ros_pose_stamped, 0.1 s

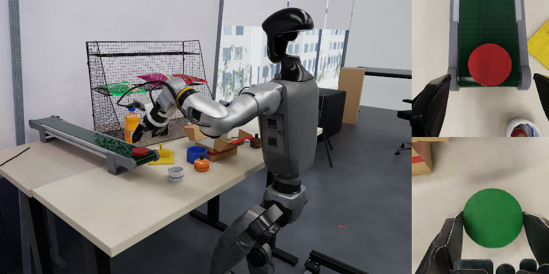R 341 -160 46, 22 61 -76, 94 -35 -1, 51. L 303 309 137, 65 -1 -76, -1 -100 0, 69. Camera -401 902 443, 59 -75 -32, -78 -62 1
right_pose: {position: {x: 0.3405, y: -0.1600, z: 0.0461}, orientation: {x: -0.772, y: -0.534, z: -0.281, w: 0.203}}
right_gripper: {position: 0.0506}
left_pose: {position: {x: 0.3027, y: 0.3093, z: 0.1372}, orientation: {x: 0.938, y: -0.006, z: 0.347, w: 0.001}}
left_gripper: {position: 0.0694}

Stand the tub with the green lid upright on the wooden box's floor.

right_pose: {position: {x: 0.3370, y: -0.1619, z: 0.0526}, orientation: {x: -0.781, y: -0.529, z: -0.264, w: 0.201}}
right_gripper: {position: 0.0088}
left_pose: {position: {x: 0.3027, y: 0.3093, z: 0.1373}, orientation: {x: 0.938, y: -0.006, z: 0.347, w: 0.001}}
left_gripper: {position: 0.0709}
